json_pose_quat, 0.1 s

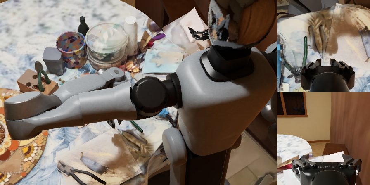R 544 -211 161, 95 17 -26, 17 -99 -1, 102. L 193 282 62, 0 -2 -100, -42 91 -2, 28. Camera -546 420 1363, 55 -17 -82, -30 -95 0
{"right": {"position": [0.544, -0.211, 0.161], "rotation": [0.057, -0.790, -0.063, -0.608], "gripper": 0.102}, "left": {"position": [0.193, 0.282, 0.062], "rotation": [0.000, -0.216, 0.976, -0.008], "gripper": 0.028}}

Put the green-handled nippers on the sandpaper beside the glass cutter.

{"left": {"position": [0.234, 0.245, 0.062], "rotation": [0.002, -0.150, 0.989, 0.001], "gripper": 0.027}}
